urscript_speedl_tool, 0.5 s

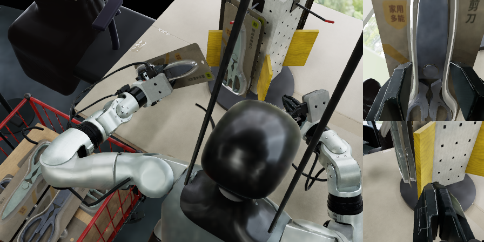R 239 700 481, -42 18 89, 90 1 43, 0. L -32 723 573, 63 19 75, 49 66 -57, 38. Camera 870, 0 86 52, 100 0 0

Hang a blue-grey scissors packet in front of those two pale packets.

speedl(in_tool([0.000, 0.000, 0.000, 0.00, 0.00, 0.00]), a=5) # right
rq_move(255) # right
speedl(in_tool([0.176, 0.065, 0.048, -0.23, 0.46, -1.02]), a=5) # left
rq_move(255) # left
